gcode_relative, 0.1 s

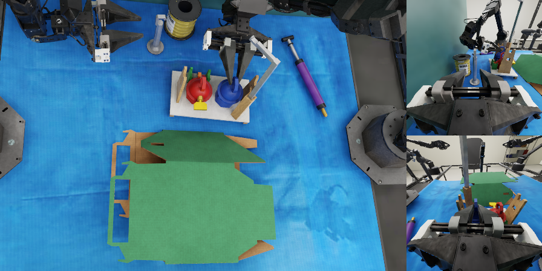R 133 -73 102, -98 9 -20, 10 99 -2, 6. L 256 146 84, 8 -100 3, -100 -8 0, 33. Camera -249 189 892, 29 -22 -93, -5 -98 21

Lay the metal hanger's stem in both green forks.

T1 G91 G1 X0.1 Y0.9 Z-1.6 A0.2 B0.2 C-0.2 S0.0
T2 G91 G1 X0.0 Y0.0 Z0.0 A0.0 B0.0 C0.0 S33.8
